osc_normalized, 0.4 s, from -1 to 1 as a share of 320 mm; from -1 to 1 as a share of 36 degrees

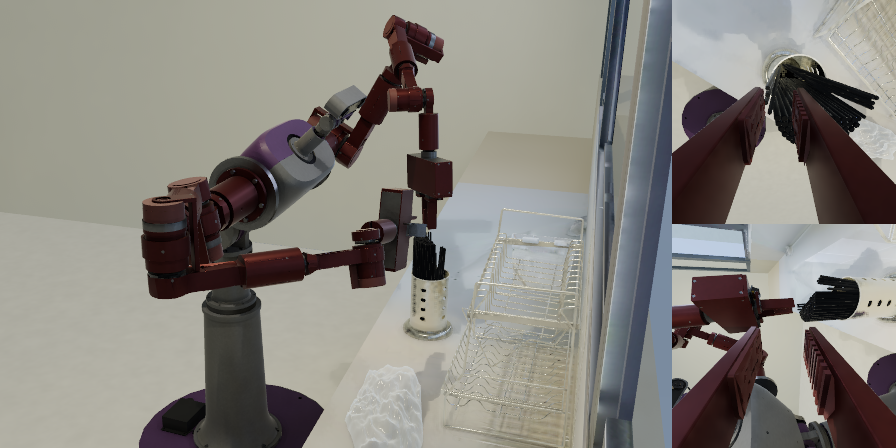R 540 -165 332, 0 96 -27, 1 -27 -96, 27. L 529 45 265, 8 -10 -99, 64 -76 12, 18. Base. Camera 984 -1720 923, -34 87 -34, 93 37 0

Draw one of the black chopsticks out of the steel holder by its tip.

[0.019, 0.048, 0.030, 0.410, 0.011, -0.004, 0.44, 0.020, 0.043, -0.019, 0.002, -0.001, 0.047, 0.61, 0.000, 0.000, 0.000]
